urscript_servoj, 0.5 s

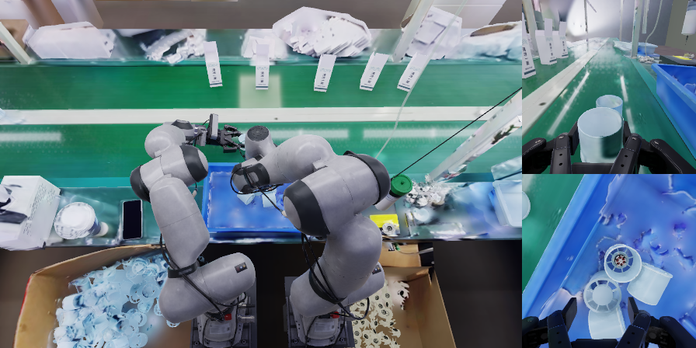R joints 18 12 6 -140 -3 152 86, 441 35 90, 0 0 -100, -86 -50 0, 68. L joints 24 63 -13 -79 -59 99 138, 660 91 68, 1 -97 -26, -100 -1 1, 55. Camera -107 46 1220, 46 -2 -89, -2 -100 1
servoj([0.3146, 0.2104, 0.1118, -2.4441, -0.0467, 2.6486, 1.5007]) # right
rq_move(60) # right
servoj([0.4265, 1.0946, -0.2206, -1.3831, -1.0321, 1.7237, 2.4172]) # left
rq_move(97) # left

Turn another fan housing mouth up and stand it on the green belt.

servoj([0.3145, 0.2050, 0.1116, -2.4457, -0.0474, 2.6464, 1.5007]) # right
rq_move(62) # right
servoj([0.4282, 1.1002, -0.2251, -1.3796, -1.0345, 1.7217, 2.4197]) # left
rq_move(212) # left
